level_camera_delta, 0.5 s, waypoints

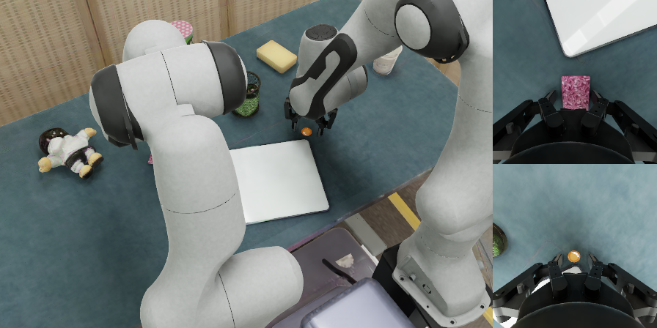R 164 1097 897, 1 100 -1, 95 -1 -30, 56. L -206 1111 820, 0 100 -1, -15 -1 -99, 74. Camera 1121, 0 82 58, 100 0 0

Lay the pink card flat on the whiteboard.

R498508503501500500499 L500496496500500500490
